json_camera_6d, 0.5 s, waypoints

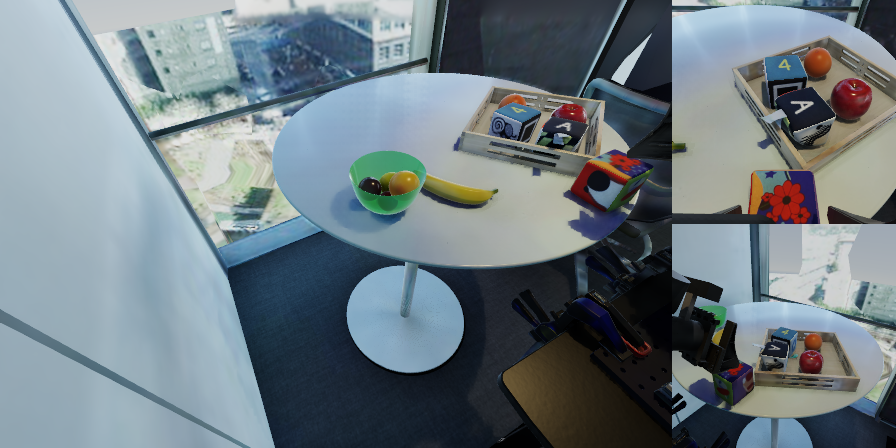R 541 -131 514, -31 -18 93, 91 -35 23, 74. Camera 447, -8 -69 -71
{"arm": {"position": [0.541, -0.131, 0.514], "rotation": [-0.289, -0.917, -0.275, 0.906, -0.354, 0.230], "gripper": 0.074}}

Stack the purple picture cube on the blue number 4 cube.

{"arm": {"position": [0.536, -0.128, 0.538], "rotation": [-0.289, -0.920, -0.264, 0.905, -0.352, 0.238], "gripper": 0.074}}
